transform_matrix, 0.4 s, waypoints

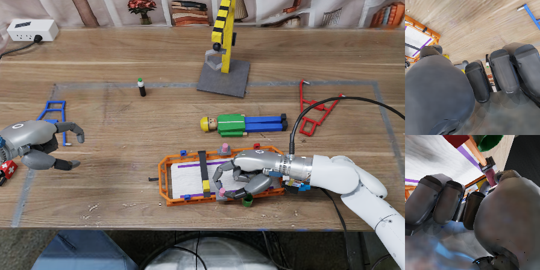R 363 -20 66, -48 65 -59, -81 -59 0, 10, tips -31 -159 223, -28 -177 225, -10 -145 132, 11 -149 125, 27 -153 115. L 418 316 182, 1 -50 -87, 100 2 0, 48, tips -33 137 237, -32 194 237, -4 146 139, 19 148 135, 33 153 123. Camera 38 34 879, 52 -1 -86, -2 -100 0
right matrix: 0.350 -0.807 -0.476 0.363 -0.477 -0.591 0.650 -0.020 -0.806 -0.001 -0.592 0.066; gripper: 0.010; thumb: -0.031 -0.159 0.223; index: -0.028 -0.177 0.225; middle: -0.010 -0.145 0.132; ring: 0.011 -0.149 0.125; little: 0.027 -0.153 0.115
left matrix: -0.021 1.000 0.010 0.418 0.866 0.023 -0.500 0.316 -0.500 -0.002 -0.866 0.182; gripper: 0.048; thumb: -0.033 0.137 0.237; index: -0.032 0.194 0.237; middle: -0.004 0.146 0.139; ring: 0.019 0.148 0.135; little: 0.033 0.153 0.123

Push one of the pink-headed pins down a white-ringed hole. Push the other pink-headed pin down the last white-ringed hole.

right matrix: 0.350 -0.807 -0.476 0.362 -0.472 -0.591 0.654 -0.020 -0.809 -0.005 -0.588 0.065; gripper: 0.028; thumb: -0.034 -0.152 0.226; index: -0.029 -0.182 0.227
left matrix: -0.021 1.000 0.010 0.419 0.866 0.024 -0.499 0.317 -0.499 -0.002 -0.866 0.182; gripper: 0.050; index: -0.032 0.193 0.237
